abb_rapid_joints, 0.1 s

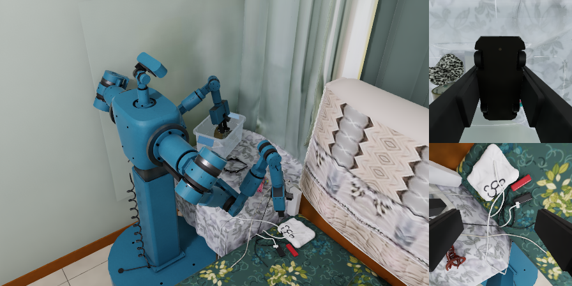R joints 134 -108 92 115 -29 -142 -153, 385 -418 169, 25 -1 -97, -66 -73 -16, 72. L joints 30 104 -76 -67 -17 117 37, 570 235 159, 10 -21 -97, -91 -42 -1, 33. Camera -543 -1209 1314, 48 67 -56, 81 -59 0
T_ROB_R: MoveAbsJ [133.8,-108.3,92.0,115.1,-28.6,-141.8,-153.1], vmax, fine, tool0;
T_ROB_R: g_MoveTo 72.0;
T_ROB_L: MoveAbsJ [29.9,103.7,-75.6,-66.5,-17.0,116.5,36.8], vmax, fine, tool0;
T_ROB_L: g_MoveTo 33.4;

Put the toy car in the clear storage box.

T_ROB_L: MoveAbsJ [34.5,102.0,-72.9,-64.4,-17.5,109.8,37.5], vmax, fine, tool0;
T_ROB_L: g_MoveTo 0.0;
